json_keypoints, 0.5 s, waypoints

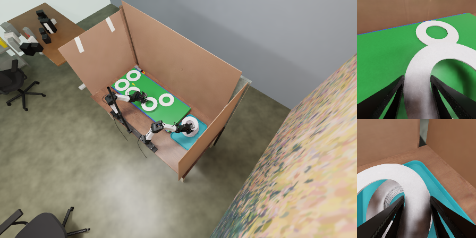R 452 -557 112, 70 -37 -61, -47 -88 -1, 49. L 388 138 120, 74 -27 -62, -34 -94 1, 50. Camera -278 -984 2001, 34 30 -89, 66 -75 0
{"right": {"points": [367.4, -512.7, 185.1, 468.0, -526.5, 112.5, 435.8, -587.2, 112.0]}, "left": {"points": [299.6, 170.2, 193.8, 376.3, 104.8, 120.0, 400.0, 170.5, 119.4]}}

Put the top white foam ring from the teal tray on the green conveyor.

{"right": {"points": [367.4, -510.1, 183.2, 466.5, -525.6, 109.9, 436.2, -582.5, 109.4]}, "left": {"points": [300.8, 171.4, 194.7, 378.7, 107.6, 121.7, 401.0, 169.0, 121.1]}}
